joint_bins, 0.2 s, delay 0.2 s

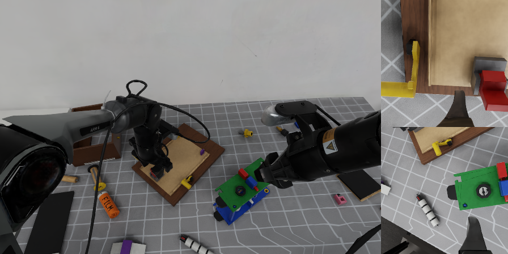R joints 39 67 -58 9 57 16, 204 -97 247, 26 39 -89, 39 -88 -27, 38. L joints -25 115 -74 2 60 11, 323 162 64, -8 6 -99, -64 -77 0, 49. Camera 11 38 597, 66 2 -75, 0 -100 -3

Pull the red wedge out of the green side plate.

130 146 124 118 124 124 80 133 101 146 129 122 122 126
